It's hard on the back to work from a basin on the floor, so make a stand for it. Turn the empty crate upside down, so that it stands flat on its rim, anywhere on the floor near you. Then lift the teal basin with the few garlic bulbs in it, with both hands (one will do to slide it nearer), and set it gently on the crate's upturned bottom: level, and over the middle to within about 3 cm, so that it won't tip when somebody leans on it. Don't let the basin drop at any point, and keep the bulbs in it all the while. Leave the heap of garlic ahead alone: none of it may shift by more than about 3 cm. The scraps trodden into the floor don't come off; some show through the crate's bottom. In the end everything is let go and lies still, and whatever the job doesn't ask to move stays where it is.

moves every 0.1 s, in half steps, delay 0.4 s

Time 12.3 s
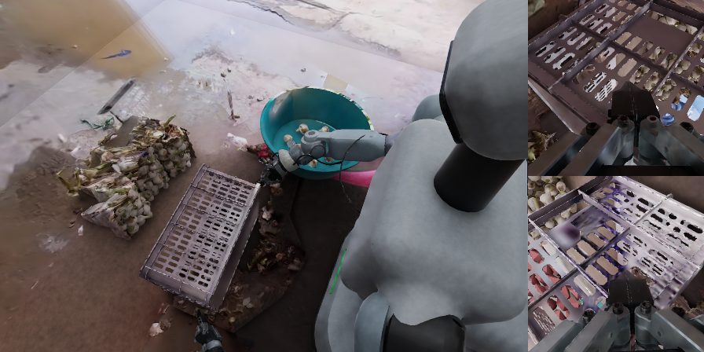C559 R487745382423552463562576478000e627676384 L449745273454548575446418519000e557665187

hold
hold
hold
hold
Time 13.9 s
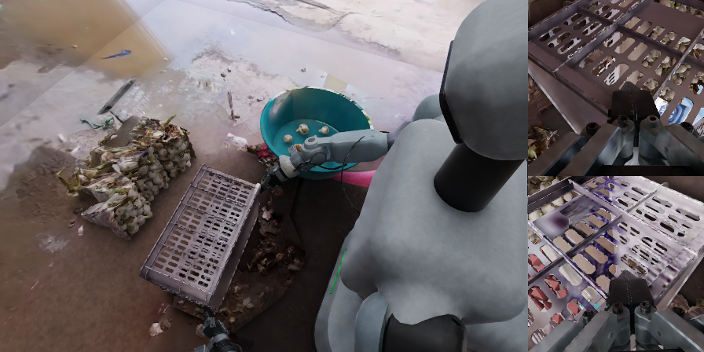C559 R487747376423553465562575477000e629672388 L453747277452549573446418519000e557663184

R500470452493494504500 L521470533507506502500e497490490
R495474451492494507500 L515474533509506501500e494494494
R494478454492494507500 L515478535508506500500
R494480456494492506500 L516478537508506500500
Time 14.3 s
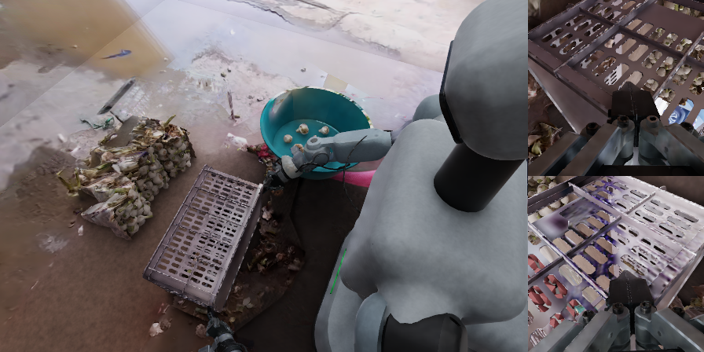C559 R490746376424556467563574478000e631671389 L456746276452551571445419521000e560661183

R494480456493492504500 L516480537509506501500
R494480456493492504500 L516480537509506501500
R494480456494492506500 L516478537508506500500
R494480456494494506500 L516478537508506500500
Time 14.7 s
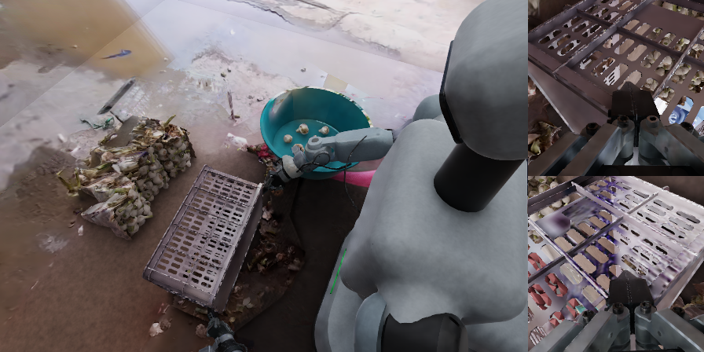C559 R490745375423555467563574478000e632670390 L456745276451551571445419520000e559659182

R494480456492494507500 L516478537509508501500
R496478449492492507500 L520476529509508501500
R500474441492492509500 L522472524508508500500
R509466424493490511500 L530466507508506500500
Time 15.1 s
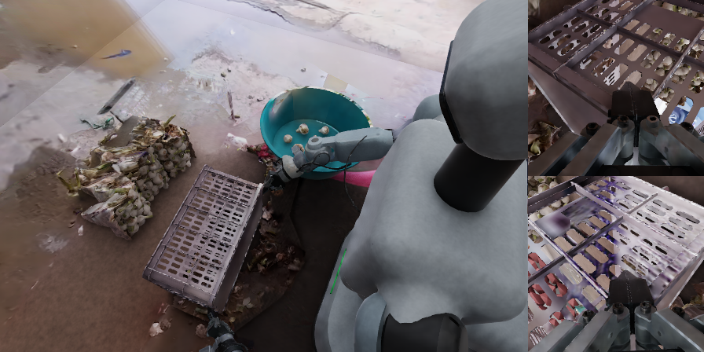C559 R490745375424555467563574478000e632670390 L456746276451551571445419520000e559659182

R514458412493490511500 L534456496509506501500
R520452404493490511500 L541452485509508501500
R523448399493492511500 L542448480509508501500
R526446395493492511500 L541448477509508501500
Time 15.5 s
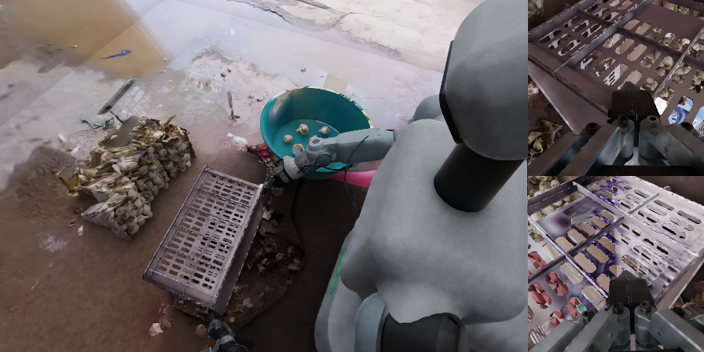C559 R491745374423554467562575479000e633669389 L457745274451551571445419521000e560657181

R526446395491490511500 L541448477509508501500e506434467
R526444395491490511500 L541448477508506500500e502430466
R526446397493492511500 L543452476506508500500
R528446397493492511500 L543452476506508500500
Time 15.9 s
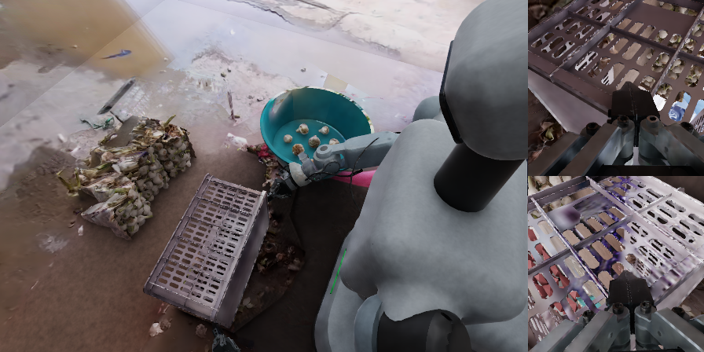C559 R496740363421552466560578480000e639667387 L462740263451551571445419521000e564648175

R528446395491492511500 L540452475508508500500
R525446400490492509500 L535452478508506500500e493432479
R521446401491492505500 L532454482508506500500e485428478
R502446420490494501500 L514456498506508498500
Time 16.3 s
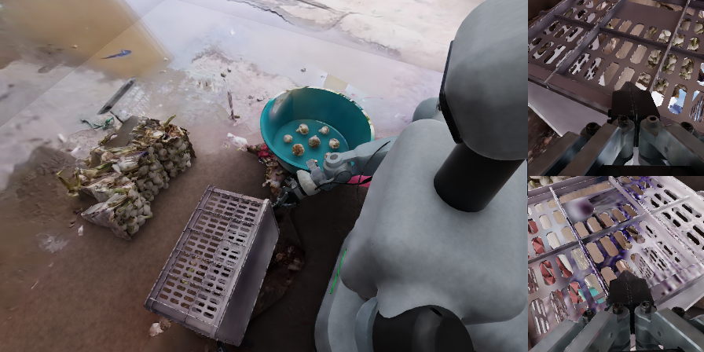C559 R502735351420549465557580481000e646663383 L468734252451551571445419521000e566635170

R485448438489494499500 L495456512505508494500
R457446463489494499500 L468454533506508494500e443466484
R438448482489494499500 L452456549506508492500e428474485
R429450493491494499500 L446460555503508491500
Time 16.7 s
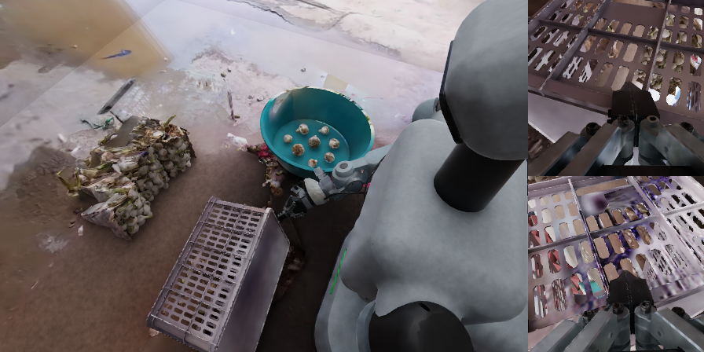C559 R506730340420548464556581481000e650662381 L472729241451551571445419521000e565623166

R429454495491496497500 L445462553501508491500
R454462487492496500500e462532491 L470470545503508497500
R454466487492496500500e458532492 L470472543505508496500
R443468493491494497500 L457472543503506491500
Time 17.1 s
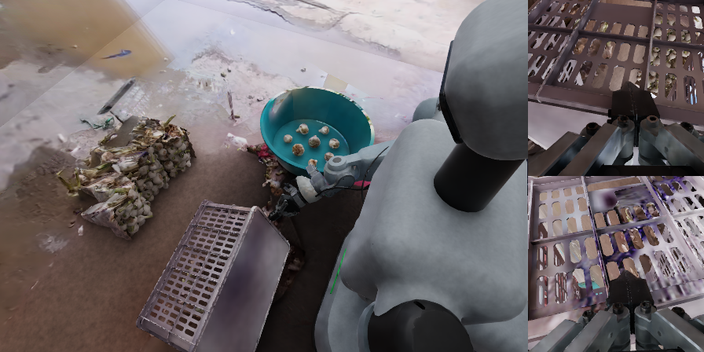C559 R498725340423551462561577479000e644666381 L463724241455555570440423521000e556617164

R454468487494494500500 L468476539503508495500e471514503
R452474488494496500500 L465480541503506497500e526588515
R444484490492496494500 L451484543504504492500
R458484486493496498500 L462482539505504496500
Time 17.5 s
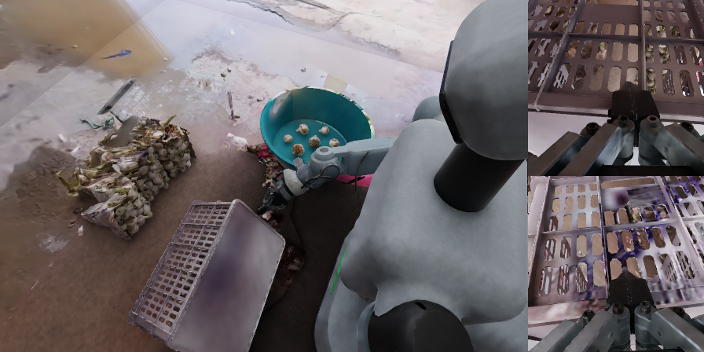C559 R490722343425553461564573477000e636672381 L455721244457557570436426522000e548616163

R457490484493494498500 L460488540506504498500
R445498486492494494500 L451496543502506493500
R459496482492496496500e448524487 L464492539503504497500e486592548
R458498480492496496500e447522483 L464496539505504496500e471566541
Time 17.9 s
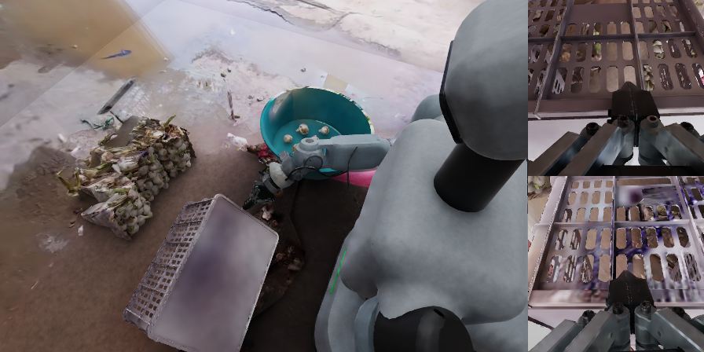C559 R478719347427556461567570476000e623678383 L444720248462562569432431524000e549634168

R447502483492494494500 L451502545504504492500
R460500479492494496500 L466498540503504495500
R459502477492494496500 L466500540503504497500e463548541
R445504479490494495500 L453504544503504495500e446558555
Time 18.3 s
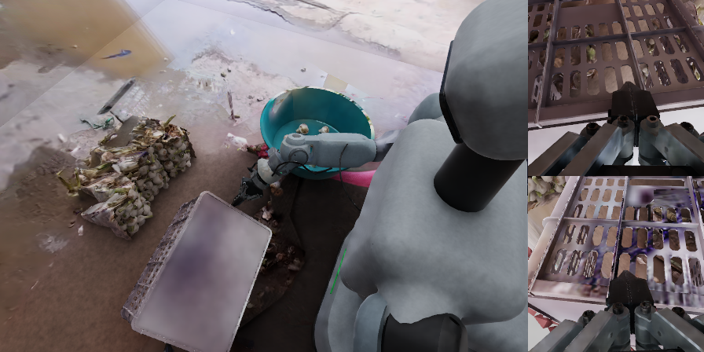C559 R469720351429559460570567474000e613681384 L435720251464564568429434525000e546651176

R459500475491494499500e448514481 L466500540505504496500
R456500474493494498500e447512477 L465500542505504496500
R443502478492494496500 L452504549505504494500e442546562
R456496474494492500500 L466498544506506498500e462552565
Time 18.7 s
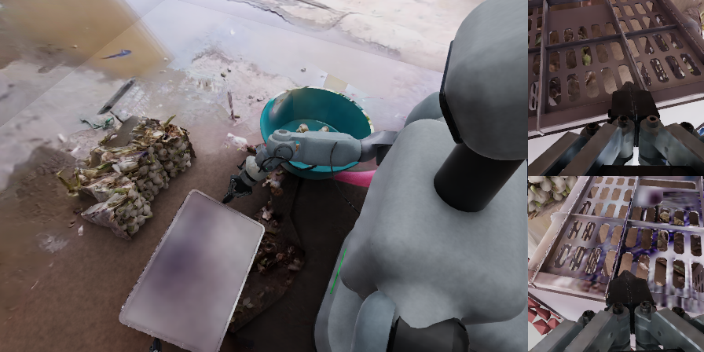C559 R460722354432561459573563473000e602683383 L425723254467567567426438527000e537660183

R457496471492492502500 L466496546508504500500
R447502471492494500500 L456502547506504498500
R443508472492494500500 L454510548506504498500e449530564
R451512469492492502500 L461514548508504500500e461534569
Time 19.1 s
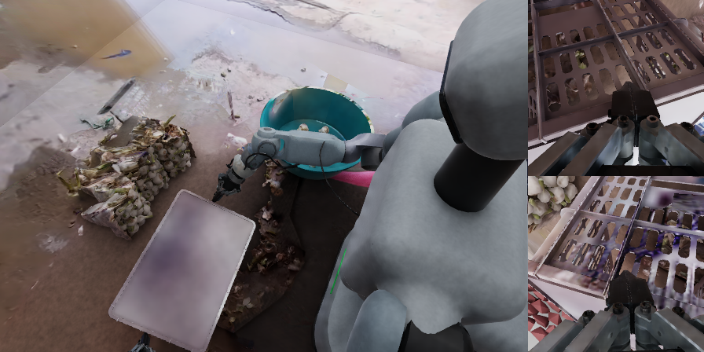C559 R451726357435564459576559472000e590684382 L417726257471570565423442528000e527667191

R461514468495494504500 L471516547509502501500
R468516466495494504500 L480518542507504502500
R478514465495492504500 L490516535507506502500
R487512466494492502500 L497514530506504500500
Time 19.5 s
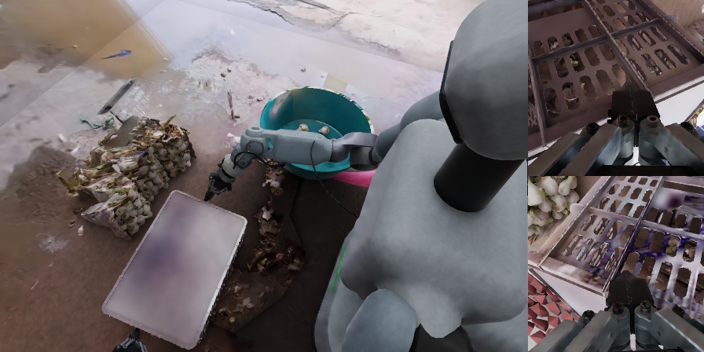C559 R442730360437565458577557471000e581684382 L408731260473571564422444529000e519672201

R497510470494492502500 L503512524506504500500e495512523
R502506474494494502500 L504506520506504500500e498510520
R504504478494496502500 L504504513506504500500
R505508484e504498507 L505508509
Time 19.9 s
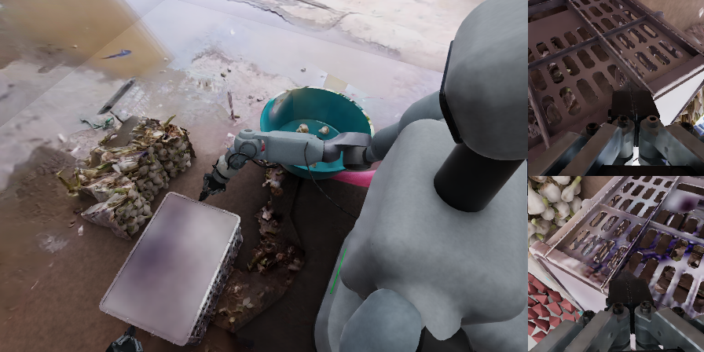C559 R437735362436564458577557471000e575683381 L403735262472570565422443528000e514674207

R508510491e506496511 L504508499
R512512498 L504506492
R510510499 L502504493
R510506505 L496500489
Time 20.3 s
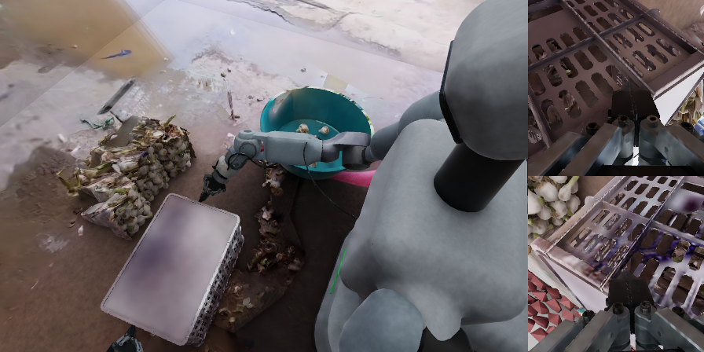C559 R437736362436563456577557471000e575682382 L403736262473569567423443528000e514674208

R510504512 L496496487
R509502514 L495494485
R508500512 L494494487
R508500512 L494494487
